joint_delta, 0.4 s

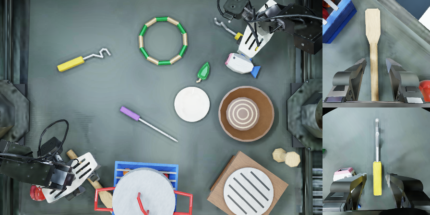R joints -47 -1 42 4 40 -15, 219 -248 32, 9 13 -99, 83 -56 0, 37. L joints -28 -2 47 -17 27 -143, -189 191 33, -27 -20 -94, -62 78 1, 40. Camera -2 -3 844, 3 -1 -100, 0 -100 1

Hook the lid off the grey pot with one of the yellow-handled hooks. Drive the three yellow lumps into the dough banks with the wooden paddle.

R496498496503501497498 L502497496500504498499
